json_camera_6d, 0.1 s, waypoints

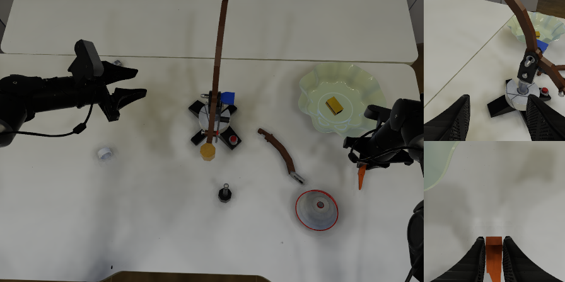R 360 51 853, -2 43 90, 95 28 -11, 12. L -155 -117 736, 81 -21 54, 44 83 -34, 44. Camera 863, 0 -38 -93
{"right": {"position": [0.360, 0.051, 0.853], "rotation": [0.301, -0.856, 0.420, 0.953, 0.281, -0.110], "gripper": 0.012}, "left": {"position": [-0.155, -0.117, 0.736], "rotation": [0.382, -0.517, -0.766, 0.438, 0.831, -0.342], "gripper": 0.044}}

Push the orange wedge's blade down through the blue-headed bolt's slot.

{"right": {"position": [0.291, 0.012, 0.808], "rotation": [0.295, -0.920, 0.258, 0.946, 0.319, 0.057], "gripper": 0.000}, "left": {"position": [-0.156, -0.117, 0.737], "rotation": [0.383, -0.511, -0.770, 0.436, 0.834, -0.337], "gripper": 0.045}}
